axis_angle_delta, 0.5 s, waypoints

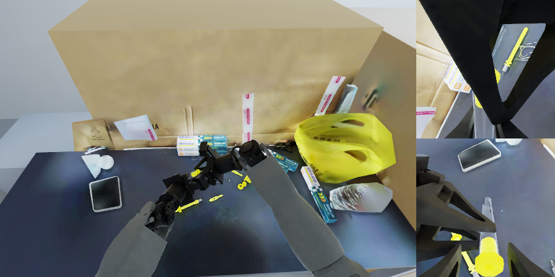R 567 96 137, 2 84 -55, 99 -10 -12, 45. L 565 125 120, 85 -29 -43, -52 -47 -71, 19. Base. Camera 159 60 742, 69 0 -72, 0 -100 1

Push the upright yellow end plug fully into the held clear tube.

right position: -0.3 -0.9 0.9; rotation: 0.50 0.45 0.74 1.0; gripper: 4.6
left position: 0.1 0.2 -0.2; rotation: 0.59 0.79 -0.13 1.8; gripper: 0.0
base: 0.0 0.0 0.0
